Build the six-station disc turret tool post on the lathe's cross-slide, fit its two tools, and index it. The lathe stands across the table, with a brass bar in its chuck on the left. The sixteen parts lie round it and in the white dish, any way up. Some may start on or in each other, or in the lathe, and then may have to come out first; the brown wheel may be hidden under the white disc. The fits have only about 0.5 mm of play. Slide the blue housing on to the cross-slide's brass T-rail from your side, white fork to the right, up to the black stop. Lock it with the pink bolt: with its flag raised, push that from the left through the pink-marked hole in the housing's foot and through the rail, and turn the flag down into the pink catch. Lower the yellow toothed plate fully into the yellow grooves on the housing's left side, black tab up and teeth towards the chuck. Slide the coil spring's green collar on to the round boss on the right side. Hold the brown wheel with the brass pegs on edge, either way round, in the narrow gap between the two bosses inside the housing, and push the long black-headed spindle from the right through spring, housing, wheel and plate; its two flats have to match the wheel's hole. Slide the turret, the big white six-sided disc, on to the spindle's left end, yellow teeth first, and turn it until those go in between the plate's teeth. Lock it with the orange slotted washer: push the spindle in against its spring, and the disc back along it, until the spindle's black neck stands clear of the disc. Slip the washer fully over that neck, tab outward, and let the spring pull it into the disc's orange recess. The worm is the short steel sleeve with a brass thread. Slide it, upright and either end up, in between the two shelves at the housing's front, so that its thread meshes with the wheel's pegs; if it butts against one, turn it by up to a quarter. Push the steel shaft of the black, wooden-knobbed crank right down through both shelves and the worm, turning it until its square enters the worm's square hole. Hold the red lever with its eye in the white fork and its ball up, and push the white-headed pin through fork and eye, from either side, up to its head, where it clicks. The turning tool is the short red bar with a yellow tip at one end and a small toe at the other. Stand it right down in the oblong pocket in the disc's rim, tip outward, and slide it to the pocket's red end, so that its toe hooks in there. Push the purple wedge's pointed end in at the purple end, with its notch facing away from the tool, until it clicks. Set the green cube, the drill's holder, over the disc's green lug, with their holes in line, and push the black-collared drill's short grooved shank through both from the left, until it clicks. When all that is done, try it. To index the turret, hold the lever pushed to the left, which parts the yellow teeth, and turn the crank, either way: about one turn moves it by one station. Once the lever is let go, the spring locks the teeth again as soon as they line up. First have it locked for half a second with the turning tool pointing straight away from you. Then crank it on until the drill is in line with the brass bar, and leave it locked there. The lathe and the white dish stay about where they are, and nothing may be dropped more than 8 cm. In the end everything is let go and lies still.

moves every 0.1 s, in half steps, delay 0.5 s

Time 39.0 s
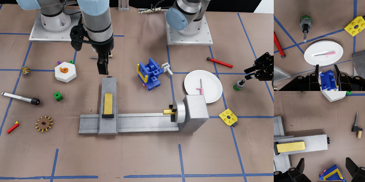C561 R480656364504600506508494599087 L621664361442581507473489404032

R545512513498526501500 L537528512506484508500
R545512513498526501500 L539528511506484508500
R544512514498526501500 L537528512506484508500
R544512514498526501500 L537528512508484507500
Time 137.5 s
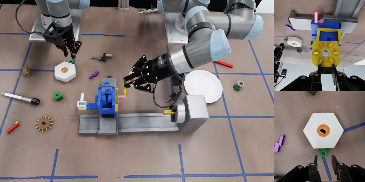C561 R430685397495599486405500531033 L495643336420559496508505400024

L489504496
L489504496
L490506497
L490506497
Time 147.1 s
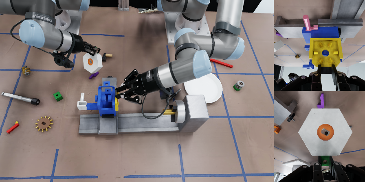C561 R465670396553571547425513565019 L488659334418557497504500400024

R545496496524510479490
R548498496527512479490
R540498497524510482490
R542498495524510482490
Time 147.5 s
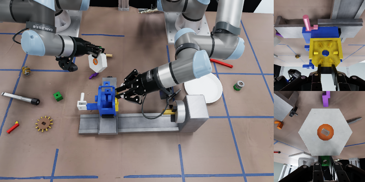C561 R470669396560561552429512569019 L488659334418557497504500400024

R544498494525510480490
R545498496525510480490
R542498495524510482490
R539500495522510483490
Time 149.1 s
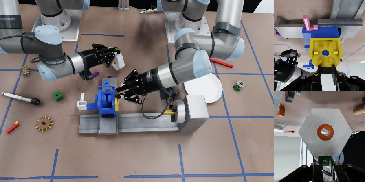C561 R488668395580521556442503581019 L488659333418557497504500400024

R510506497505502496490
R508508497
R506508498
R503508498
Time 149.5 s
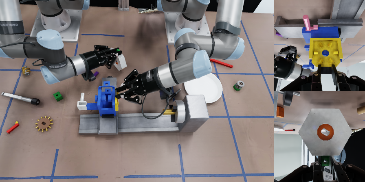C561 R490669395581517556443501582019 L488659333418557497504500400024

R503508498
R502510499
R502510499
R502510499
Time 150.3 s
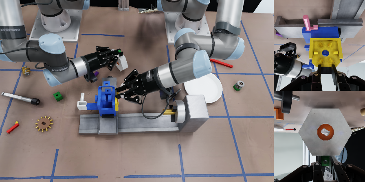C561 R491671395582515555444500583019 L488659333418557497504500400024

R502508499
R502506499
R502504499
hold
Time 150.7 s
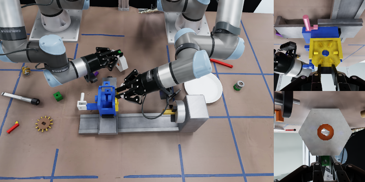C561 R491672395582515555444500583019 L488659333418557497504500400024

hold
hold
hold
hold
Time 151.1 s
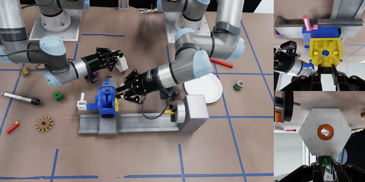C561 R491673395582515555444500583019 L488659333418557497504500400024

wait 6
R500500500500500500514 L501504502502500499514
R500500500500500500514 L501504502502500499512
R500500500500500500514 L501504502502500499512
R500500500500500500514 L501504502502500499512
R500500500500500500514 L500502500500500500509
hold
hold
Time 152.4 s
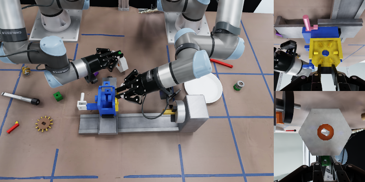C561 R491673395582514555444500583019 L488659333418557497504500400024

hold
hold
hold
hold
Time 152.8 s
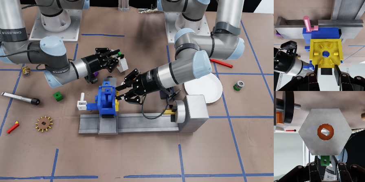C561 R491673395582514555444500583033 L488659334418557497504500400035

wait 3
R490498493 L510492500
R480496487 L521486501
R470494480 L530480502
R465494477 L534474502
R462494474498500501540 L538474504502500499515
R462496471498500504540 L541474504504498499515
R462496471498502507540 L544476504507496500515
R464496470498502507540 L542476503507496500515
R463496468496502511540 L544482504510492500500
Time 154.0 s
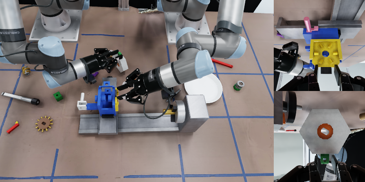C561 R489673393582515555444500583033 L491658334418557497504500400035

R464498467493502513527 L545486506516490501500
R463498465492504516512 L546490507518486501500
R466498466492504516510 L546492510521486501500
R465498464491504517507 L547494512521484501500
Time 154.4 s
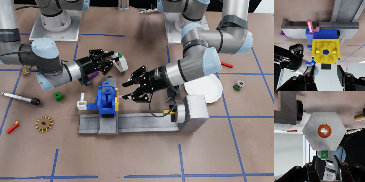C561 R484672390582516555444500583055 L496655334418557497505502400050

R465498464491504517500 L547494512523484500500
R465498464491504517500 L547496512523484500500
R465500464491504517500 L547496512523484500500
R465500464491504517500 L547498512523484500500
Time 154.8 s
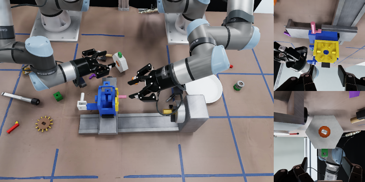C561 R480672386582522554445499584081 L501654335418557497509509401050

R465500464492504519500 L547498512523484500500
R465498464492504519500 L547498512524482502500
R466498463492504519500 L547498512524482502500
R465498464492504519500 L547498512524482502500
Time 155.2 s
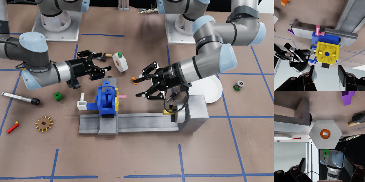C561 R476672382581530551447498585082 L506653336418557498516518403050

R465498464491504517500 L547498512524484502500
R465498464489504519500 L549498511524484499500
R465498464491504517500 L547498512523484500500
R465498464491504517500 L547498512523484500500
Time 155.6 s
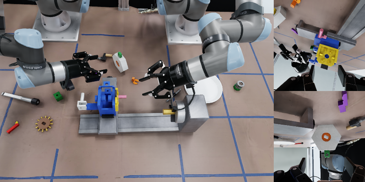C561 R472672378579537549448497586082 L512653338418557497522528406050

R465500464492504519500 L547496512523484500500
R465500464490504520500 L547496512526484500500
R465500464492504519500 L547498512523484500500
R465500464491504517500 L547498512523484500500
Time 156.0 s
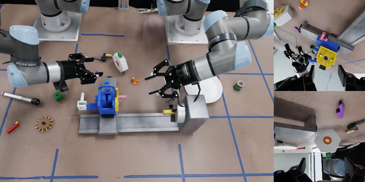C561 R468672373576545546450496586082 L518653339418557497528537412050

R464500462491504517500 L549496511523482500500
R464500462489504519500 L550498512526482500500
R465500464491502517500 L547498512524484502500
R465502464492504519500 L547498512524484502500
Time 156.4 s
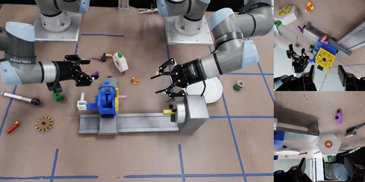C561 R463672369573552543452495587082 L523653340418557498534546418050

R465502464492504519500 L547498512523484500500
R464502462490504520500 L549496511524484499500
R465502464491504517500 L547496512523484500500
R465504464491504517500 L549496511523484500500
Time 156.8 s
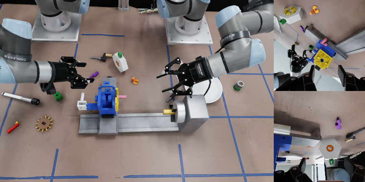C561 R459672365570559540453495588082 L529653341418557497539554425050

R465504464491504517500 L549496511523484500500
R464506462492504519500 L549496511523482500500
R465506464492504519500 L546496510523484500500
R465506464492504519500 L547496509523484500500
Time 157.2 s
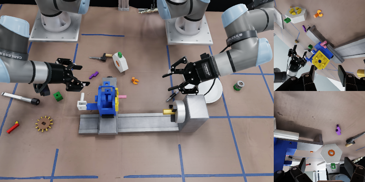C561 R455672361565566537455494589082 L534653343418557498544561434050

R465506464489504519500 L549496511526484500500
R464506462489504519500 L549496511526482500500
R465508464491504517500 L549496511523484500500
R465508464491504517500 L549496511523484500500
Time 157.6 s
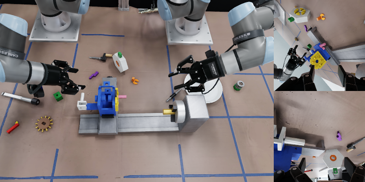C561 R451673357561572534457494590082 L540653344418557497548567443050

R465510464491504517500 L549498511523484500500
R465510464492504519500 L549498511523484500500
R465512464492504519500 L546498510523484500500
R465512464492504519500 L547500512523484500500
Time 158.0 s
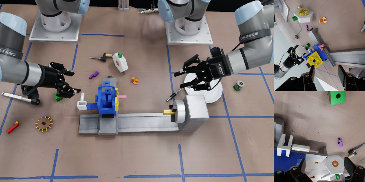C561 R447674353556577530459494591082 L545653346418556498551573454050

R465514464492502519500 L547500512523484500500
R466514463491502517500 L549502511524482499500
R468514464492502516500 L549502511523484500500
R468516464492504516500 L549502511523484500500
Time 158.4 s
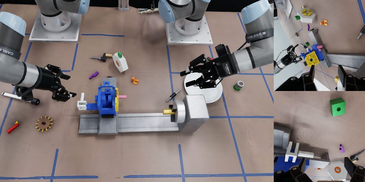C561 R443675348550582526461495592082 L551653347417556497554577465050

R466516466492504516500 L549504511524484502500
R466516466492504519500 L549504511524484502500
R467516467491504517500 L546506510524484502500
R467516467492504519500 L546506510523484500500
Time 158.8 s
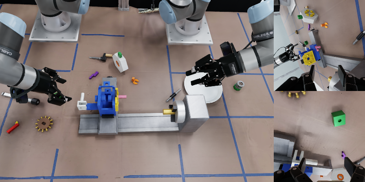C561 R439677344544587523462495592082 L557653348418557497556580477050

R467518467492504516500 L546508510524484499500
R466518466492504516500 L549508511524484499500
R467518467492502516500 L546510510523484500500
R469518466492502516500 L547510512523484500500
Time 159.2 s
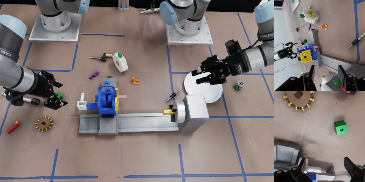C561 R435678340538590519464496593082 L562654349417556497556582488050

R469518466492502519500 L546512510523484500500
R466518466492504519500 L547512512524484502500
R467518467493504518500 L546512510523484500500
R466516466492504516500 L546514510523484500500
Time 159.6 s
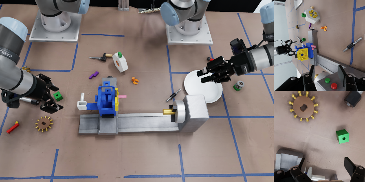C561 R431680336532593515466496594082 L568655351418557497557582500050

R466518466492504516500 L546514510523484500500
R466518466491504517500 L546516510523484500500
R467518467491504517500 L546514510523484500500
R469518466491504517500 L546516510523484500500
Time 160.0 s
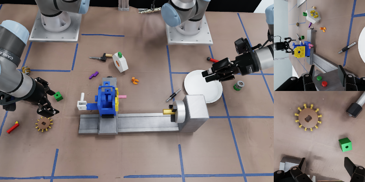C561 R427682332525596512467497594082 L573656352417556497556582512050

R469516466492504516500 L546516510523484500500
R468516464493504518500 L546518510523484500500
R467516467493502518500 L543518510521486501500
R466518466493502518500 L543520510521486501500
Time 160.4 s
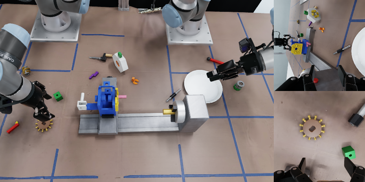C561 R423684328518598508469498595082 L578658353418556497554581524050

R466518466491502517500 L543520510521486501500
R466518466491504517500 L543520510521486501500
R467518467491504517500 L543520510521486501500
R476512475494504512500 L543520510521486501500
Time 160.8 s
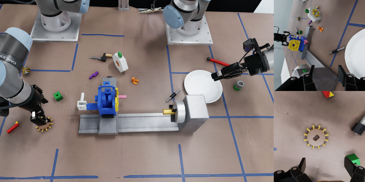C561 R419686324512599505470499595082 L584660354418557497552578535050

R484508482496502508500 L543520510523486500500
R491506489 L544522511523484500500
R495504494 L543520510523486500500
R498502497 L543522510521486501500
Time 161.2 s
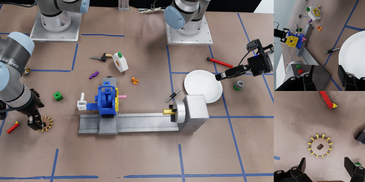C561 R415688320504600501471500596082 L589663356417556497549575544050

L545522509520486500500
L545522509520486500500
L543520510520486500500
L543520510521486501500
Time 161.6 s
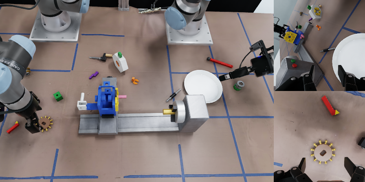C561 R413689318501600500472501596082 L594665357417556497546571554050

L543520510523484500500
L544522511523484500500
L543522510523486500500
L543522510520486500500
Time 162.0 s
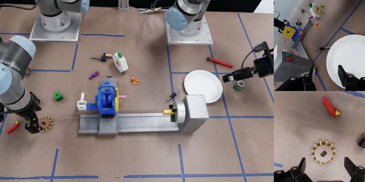C561 R413689318501600500472501596082 L599668358417556497542566563050

L543522510520486500500
L545522509521486501500
L543520510521486501500
L543520510521486501500
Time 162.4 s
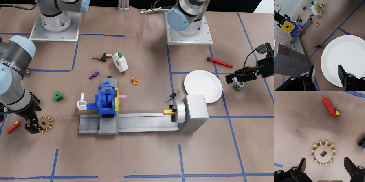C561 R413689318501600500472501596082 L603671359417556496537560571050

L544520511523486500500
L544522511523484500500
L543522510520486500500
L543522510520486500500
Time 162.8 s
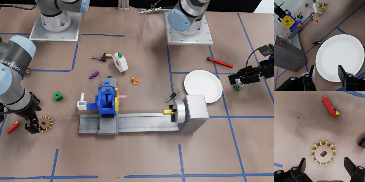C561 R413689318501600500472501596082 L608673360417556496533553578050

L543522510520486500500
L545522509523486500500
L543522510521486501500
L543522510523484500500
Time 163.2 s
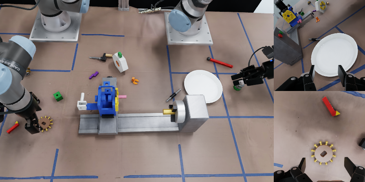C561 R413689318501600500472501596082 L613676361417556496528546584050

L544522511521484501500
L546522510523484500500
L543520510520486500500
L543520510520486500500
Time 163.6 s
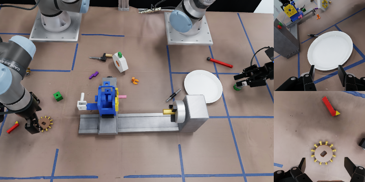C561 R413689318501600500472501596082 L618679363417556496522538590050

L543520510520486500500
L543522510521486501500
L543522510521486501500
L533516507517490499500
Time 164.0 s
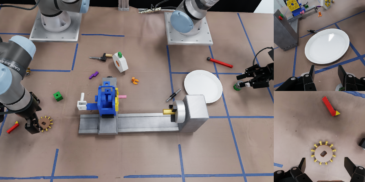C561 R413689318501600500472501596082 L623681364417556496516530594050

L532514508516490501500
L529514508514490499500
L530514507514490499500
L529514508514490499500
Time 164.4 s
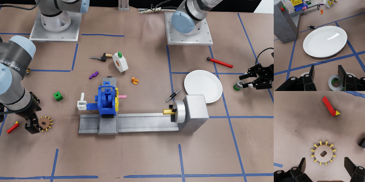C561 R413689318501600500472501596082 L628684365417556496510522597050

L528512506513492500500
L525512506513492500500
L522510506510494500500
L519508505510494500500
